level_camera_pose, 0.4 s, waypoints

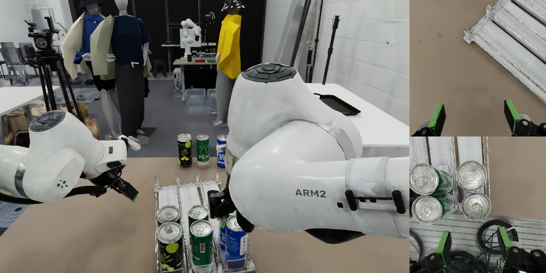R 69 397 421, -4 96 26, 99 -1 17, 63. L -248 479 628, 18 87 46, 83 12 -54, 81. Camera 581, -1 43 90, 100 2 0
R517599355496596526599499517063 L438620407518587546583512446081

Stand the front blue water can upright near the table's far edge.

R517616365496597526598500517064
